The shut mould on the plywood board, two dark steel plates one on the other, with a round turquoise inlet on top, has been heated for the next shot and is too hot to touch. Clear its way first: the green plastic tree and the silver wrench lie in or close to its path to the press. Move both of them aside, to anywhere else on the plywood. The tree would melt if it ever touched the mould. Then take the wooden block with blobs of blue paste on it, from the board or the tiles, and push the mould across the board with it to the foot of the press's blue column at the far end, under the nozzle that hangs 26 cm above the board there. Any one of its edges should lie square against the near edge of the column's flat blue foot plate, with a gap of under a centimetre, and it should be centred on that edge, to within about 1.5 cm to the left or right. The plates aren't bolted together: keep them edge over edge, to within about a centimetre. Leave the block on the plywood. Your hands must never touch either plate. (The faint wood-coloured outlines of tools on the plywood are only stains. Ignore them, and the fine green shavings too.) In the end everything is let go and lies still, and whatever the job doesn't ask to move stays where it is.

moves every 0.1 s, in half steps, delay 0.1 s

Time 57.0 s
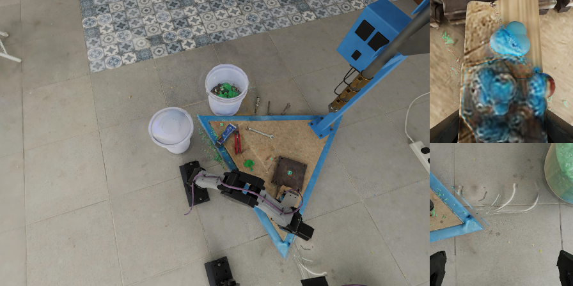C568 R583688205547587514527500404089 L579758278523587544589499455053

L484494554506492511490
L490492572510490508490
L496490589512486507490
L501488602512486507490
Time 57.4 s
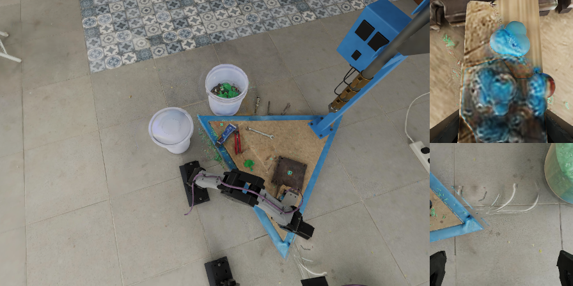C568 R583688205547587514527500404089 L579757279523587544589500454053

L506488613511486505490
L508488627511488505490
L510488634511492505490
L506486639511498505490
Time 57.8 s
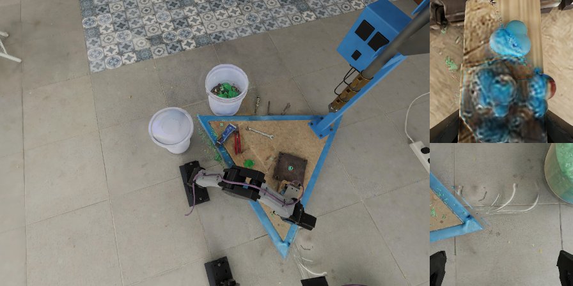C568 R583688205547587514527500404089 L581758286521588542589500455053

L504484638511504505490
L500482636510514502490
L499478634511522500490
L500474636510530496490
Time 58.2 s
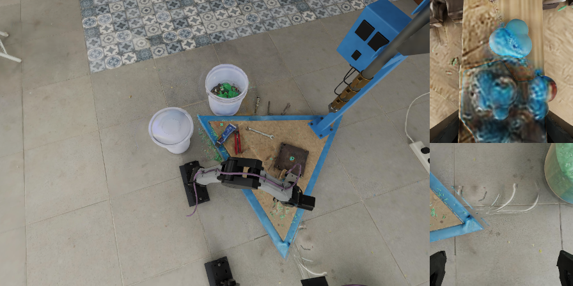C568 R583688205547587514527500404089 L582758300521590539586502450053

L505470636511536494490
L512470609512528492490
L523464592512524486490
L536458580513524479490
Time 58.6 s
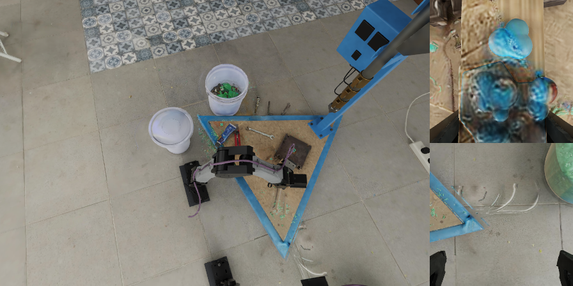C568 R583688205547587514527500404089 L579758315524591534576504435053

L545450579511526474490
L554444583510528470490
L544452551504516474490
L531460519500508478490
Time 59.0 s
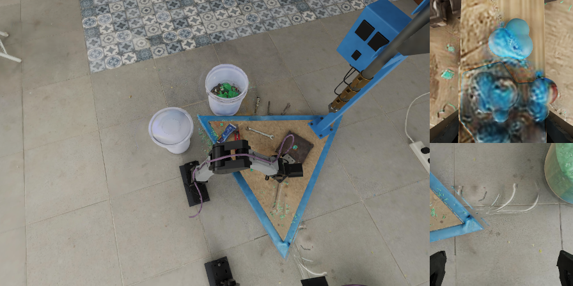C568 R583688205547587514527500404089 L578758322528592529567503426053

L525462497498502480490
L517466485494498482490
L509470478493498486490
L504472474490498487490
